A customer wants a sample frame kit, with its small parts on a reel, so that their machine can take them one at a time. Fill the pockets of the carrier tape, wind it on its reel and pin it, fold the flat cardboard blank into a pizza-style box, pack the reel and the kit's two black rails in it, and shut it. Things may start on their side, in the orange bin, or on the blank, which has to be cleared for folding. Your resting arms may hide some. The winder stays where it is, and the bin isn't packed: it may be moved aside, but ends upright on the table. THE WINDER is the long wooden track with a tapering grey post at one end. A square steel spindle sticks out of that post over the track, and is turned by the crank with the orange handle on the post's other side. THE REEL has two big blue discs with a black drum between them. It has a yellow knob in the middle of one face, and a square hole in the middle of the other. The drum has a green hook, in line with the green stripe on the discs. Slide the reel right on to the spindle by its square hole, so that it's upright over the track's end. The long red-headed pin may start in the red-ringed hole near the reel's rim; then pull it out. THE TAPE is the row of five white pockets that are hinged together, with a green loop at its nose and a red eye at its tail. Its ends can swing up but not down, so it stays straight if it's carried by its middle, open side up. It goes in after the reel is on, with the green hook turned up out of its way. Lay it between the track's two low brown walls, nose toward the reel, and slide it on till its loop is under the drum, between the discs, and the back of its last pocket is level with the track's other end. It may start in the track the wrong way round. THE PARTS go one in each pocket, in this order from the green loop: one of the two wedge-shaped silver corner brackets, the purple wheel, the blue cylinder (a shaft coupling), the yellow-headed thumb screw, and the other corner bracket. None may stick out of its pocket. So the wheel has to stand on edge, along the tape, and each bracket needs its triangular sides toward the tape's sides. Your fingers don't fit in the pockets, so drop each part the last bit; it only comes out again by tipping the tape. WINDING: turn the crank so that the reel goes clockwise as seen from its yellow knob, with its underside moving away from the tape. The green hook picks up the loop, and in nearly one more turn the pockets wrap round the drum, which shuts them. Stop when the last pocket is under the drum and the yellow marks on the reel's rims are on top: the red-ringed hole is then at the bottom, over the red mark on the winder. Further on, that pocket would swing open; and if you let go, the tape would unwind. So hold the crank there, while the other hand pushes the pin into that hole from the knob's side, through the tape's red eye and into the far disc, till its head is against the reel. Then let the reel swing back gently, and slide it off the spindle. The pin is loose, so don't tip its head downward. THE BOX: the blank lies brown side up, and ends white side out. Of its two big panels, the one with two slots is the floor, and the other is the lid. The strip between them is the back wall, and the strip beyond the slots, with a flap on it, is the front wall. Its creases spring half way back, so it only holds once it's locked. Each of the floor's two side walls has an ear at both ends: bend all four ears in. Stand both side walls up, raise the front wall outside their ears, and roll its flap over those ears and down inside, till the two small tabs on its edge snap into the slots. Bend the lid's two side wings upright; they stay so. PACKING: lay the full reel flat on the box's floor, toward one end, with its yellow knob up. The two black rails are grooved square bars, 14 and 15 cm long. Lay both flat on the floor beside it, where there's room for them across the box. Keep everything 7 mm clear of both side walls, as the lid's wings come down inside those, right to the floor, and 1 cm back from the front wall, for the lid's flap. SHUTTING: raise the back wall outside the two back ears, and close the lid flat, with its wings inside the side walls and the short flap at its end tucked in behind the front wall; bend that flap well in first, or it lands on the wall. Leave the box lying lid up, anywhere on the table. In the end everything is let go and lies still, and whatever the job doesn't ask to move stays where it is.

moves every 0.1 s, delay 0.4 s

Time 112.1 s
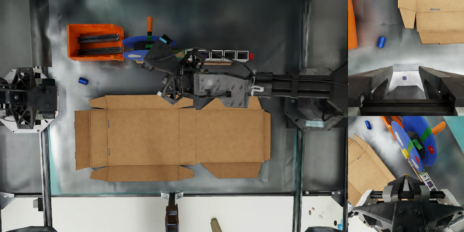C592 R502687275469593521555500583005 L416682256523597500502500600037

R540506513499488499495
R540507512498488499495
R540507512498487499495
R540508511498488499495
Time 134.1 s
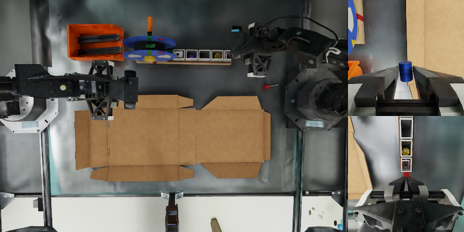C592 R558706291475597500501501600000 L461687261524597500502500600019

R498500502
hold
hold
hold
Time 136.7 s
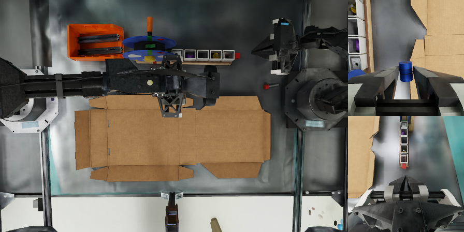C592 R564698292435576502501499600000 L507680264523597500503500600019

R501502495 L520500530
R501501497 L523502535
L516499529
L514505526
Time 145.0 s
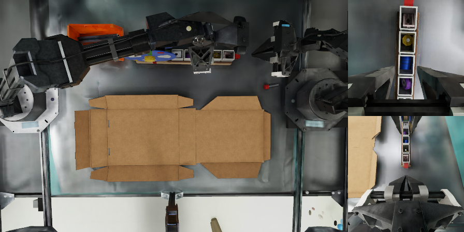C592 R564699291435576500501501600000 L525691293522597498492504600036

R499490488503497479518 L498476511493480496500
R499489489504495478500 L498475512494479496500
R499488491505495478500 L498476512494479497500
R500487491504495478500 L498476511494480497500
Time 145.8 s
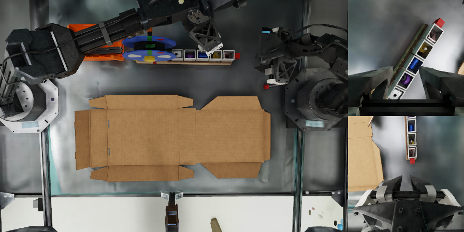C592 R567697284464593498505504600025 L523683301526596494446520582037

R497491494501518486500 L486477510493480497500
R496494500501540494500 L480480509493480498500
R495496503501552500500 L474481507493480499500
R495496503502554501500 L470481506492480499500
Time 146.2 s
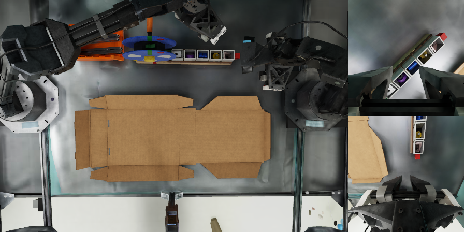C592 R568693278496600498504502600025 L522678305530595492426529560037

R495497503502554501500 L464484505492480499500
R495497504502554501500 L460486505492480499500
R495497503501534502500 L471490503495487500500
R496497503501527502500 L470495501496491500500
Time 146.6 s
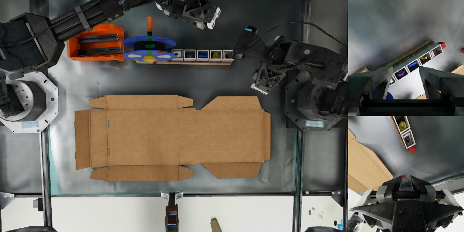C592 R568692277502600498553500585025 L515673308533594491415533540037

R496496503502530501500 L465501498496492500500
R496496504502536501500 L458501498496491500500
R496496504502536501500 L455503501496491500500
R497497503502536502500 L454505500496492501500
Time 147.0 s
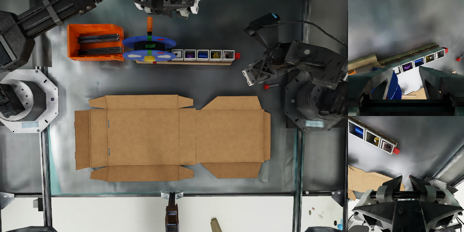C592 R568692277501600498593499538025 L503670310535593490409536518037

R497497503502536502500 L455507499496493501500
R497497503502522502500 L470505498498496500500
R498498503502529501500 L485504498
R498498502501543500500 L494504496
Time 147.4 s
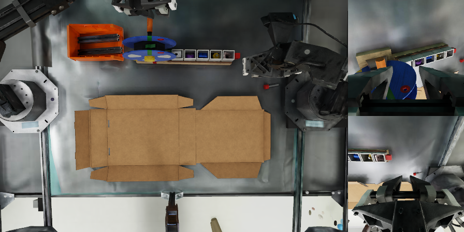C592 R567692277501600499599498489025 L489670311537593490407537507037

R498498502501553500500 L497504495
R498498502502555501500 L497504496
R498498502502555501500 L498503497
R498498502502554500500 L499502497
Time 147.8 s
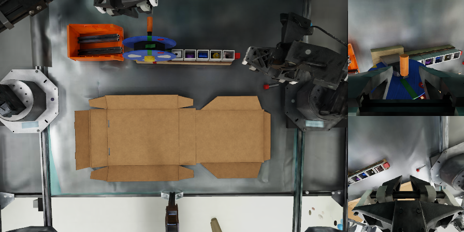C592 R567692277501600499589499454025 L482670312538592490408538502037

R501502497503532492500
R504506492503511484500
R503508490503499480500
R503508490503497479500
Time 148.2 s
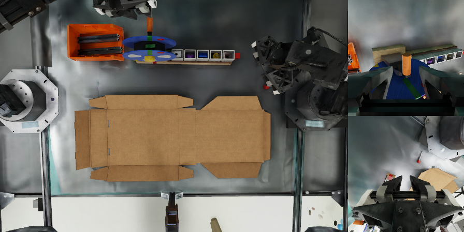C592 R567692278501600500534499406025 L481671311537592490407537503037

R504508490503498478500
R504508490502498478500
R504507490502498478500
R504507490502498478500
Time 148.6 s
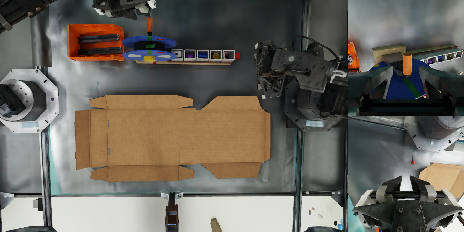C592 R569695275520598501513498401025 L481671311537592490407537503037

R504508490502498478500
R504508490502498478500
R502505494502498486500
R500505497502498493500
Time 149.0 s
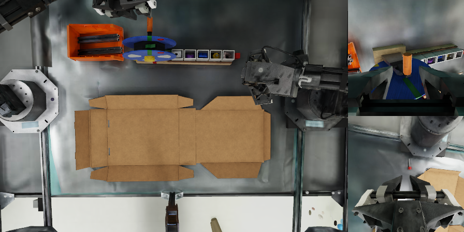C592 R572699270549587502512495401025 L481671311537592490407537503037

R499506499501498497500
R499507500501498497500
R498507500
R498507500501499499500
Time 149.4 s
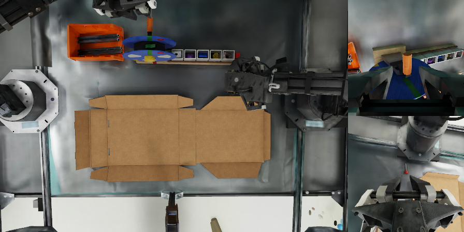C592 R573701268565576503512494401025 L481671311537592490407537503037

R498507500501499499500
R498506500
R497503500
R497500500
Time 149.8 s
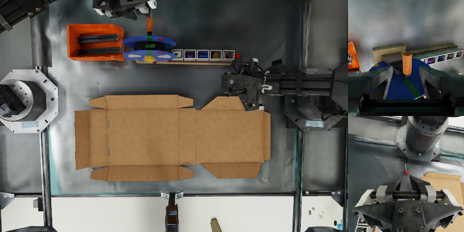C592 R574704267568574503512494401025 L481671311537592490407537503037

R497499500
R497498500
R497498500
R497498500
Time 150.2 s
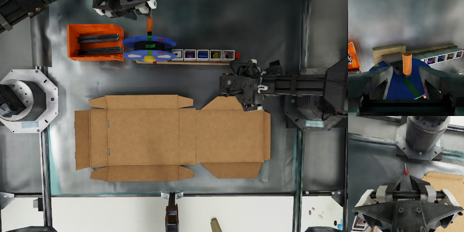C592 R574707267569572503511494401025 L481671311537592490407537503037

hold
hold
hold
hold
hold
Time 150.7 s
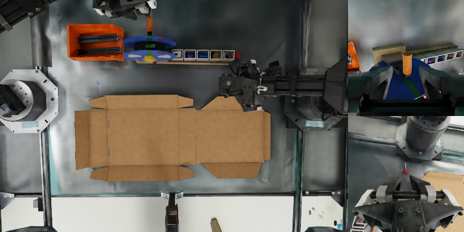C592 R573706267568573504512494401025 L481671311537592490407537503037

R504503500 L505511499
R507506499 L510520498
R508507499 L511523497
R510508499 L510523496
R511509500 L508521497
R511509500 L506519498
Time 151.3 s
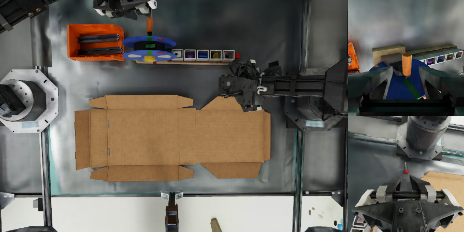C592 R573707267568573505513494401025 L482672311538592490408538503037

R510508500 L505515499
R510508501 L503511499
R509508501 L502508499
R510508501 L501505499
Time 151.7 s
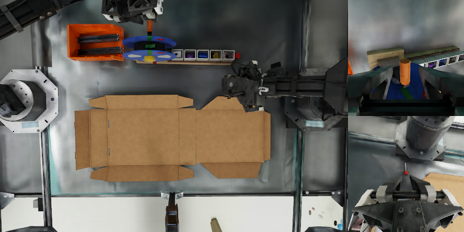C592 R575709267567574505513495401025 L485679310538592490408538503037

R511509501 L501506499
R511508501 L501506499
R509506500 L501506499
R507504500 L501504499
